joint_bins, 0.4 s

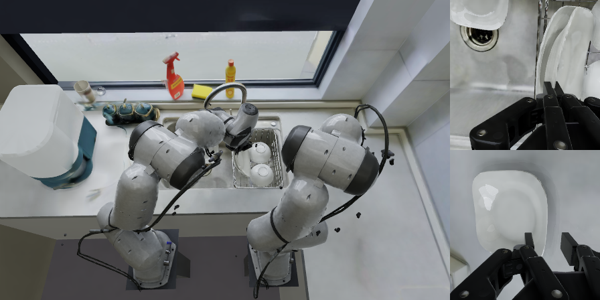R joints 5 8 -39 -149 -84 158 41, 362 -544 297, 4 -56 -83, -6 82 -56, 40. L joints -45 28 4 -117 2 139 135, 437 -119 265, -4 10 -99, 2 -99 -10, 4. Camera -147 -45 1421, 46 -1 -89, -2 -100 1

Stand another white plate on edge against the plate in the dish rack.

128 128 128 128 128 128 128 116 135 128 121 128 133 128 125 0
